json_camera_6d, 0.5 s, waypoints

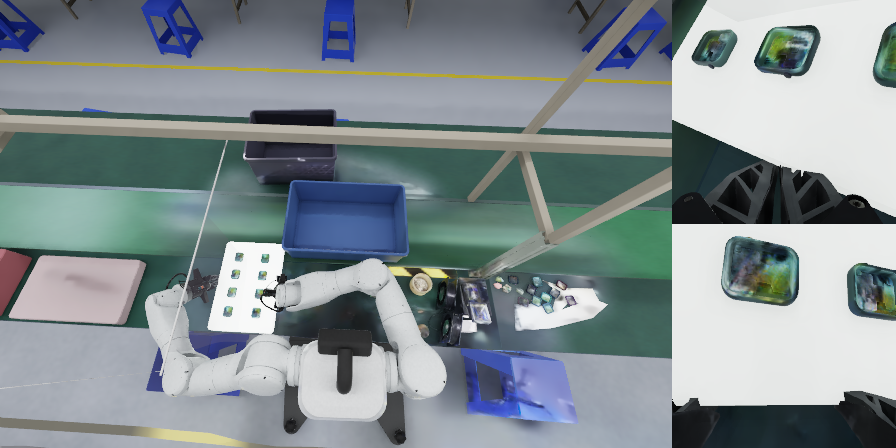R -253 296 1208, -39 15 91, 5 -98 18, 77. L -528 245 1231, 43 -15 89, 30 95 2, 0. Camera 1267, 0 -42 -91
{"right": {"position": [-0.253, 0.296, 1.208], "rotation": [-0.918, -0.114, -0.379, 0.046, -0.982, 0.184], "gripper": 0.077}, "left": {"position": [-0.528, 0.245, 1.231], "rotation": [0.853, -0.260, -0.452, 0.300, 0.954, 0.018], "gripper": 0.000}}

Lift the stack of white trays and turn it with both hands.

{"right": {"position": [-0.248, 0.278, 1.207], "rotation": [-0.867, 0.121, -0.484, -0.232, -0.956, 0.177], "gripper": 0.078}, "left": {"position": [-0.501, 0.288, 1.208], "rotation": [0.814, -0.280, -0.510, 0.320, 0.947, -0.009], "gripper": 0.000}}
